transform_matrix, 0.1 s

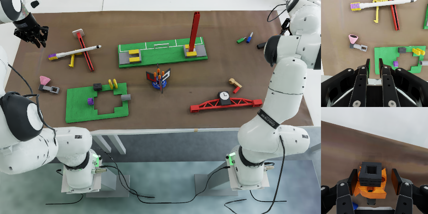R 648 -701 50, 1 18 -98, -97 -23 -5, 60. L 412 522 318, -1 0 -100, 7 -100 0, 21. Camera -249 16 1089, 42 0 -91, -2 -100 -1
right matrix: 0.236 -0.972 0.010 0.648 -0.957 -0.231 0.176 -0.701 -0.169 -0.051 -0.984 0.050; gripper: 0.060
left matrix: 0.997 0.075 -0.009 0.412 0.075 -0.997 -0.002 0.522 -0.009 0.001 -1.000 0.318; gripper: 0.021

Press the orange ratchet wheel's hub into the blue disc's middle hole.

right matrix: 0.236 -0.972 0.025 0.656 -0.958 -0.228 0.173 -0.701 -0.163 -0.064 -0.985 0.034
left matrix: 0.997 0.076 -0.009 0.412 0.076 -0.997 -0.002 0.522 -0.009 0.001 -1.000 0.318
